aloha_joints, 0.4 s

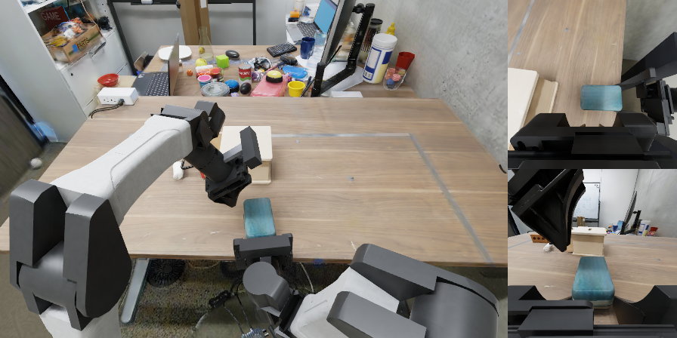R joints 57 113 34 65 50 10, 325 19 30, 98 11 -16, 11 -99 3, 71. L joints -16 113 102 -64 29 63, 389 92 117, 8 -53 -84, -99 -14 0, 27. Camera 13 24 621, 69 2 -73, 2 -100 -1
[-0.271, 1.977, 1.772, -1.116, 0.512, 1.093, 0.36, 0.991, 1.980, 0.599, 1.128, 0.870, 0.166, 0.95]

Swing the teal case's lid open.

[-0.271, 1.977, 1.772, -1.116, 0.512, 1.093, 0.34, 1.019, 2.115, 0.604, 1.249, 0.858, 0.153, 0.40]
